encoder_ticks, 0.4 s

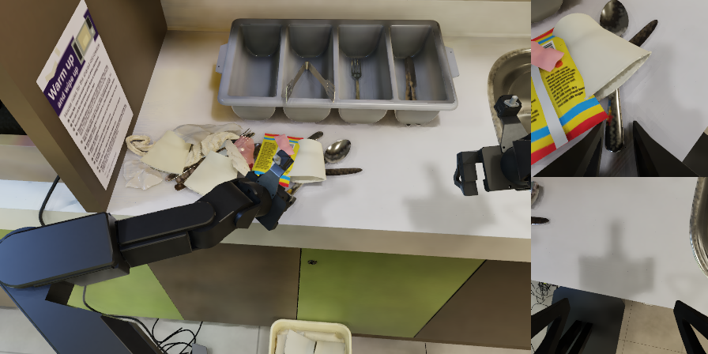R joints -136 48 102 -107 -112 -48 84, 419 -228 1043, 41 8 -91, 18 -98 -1, 99. L joints 112 -50 -101 121 106 27 -40, 442 109 910, 55 -51 -67, -68 -73 0, 29. Camera -15 80 1650, 56 8 -83, 9 -100 -4
499,2596,3212,832,774,1503,3006,99,3323,1480,900,3426,3254,2352,1597,29

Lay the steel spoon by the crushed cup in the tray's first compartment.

499,2596,3212,832,774,1503,3006,100,3317,1483,894,3419,3253,2351,1594,0
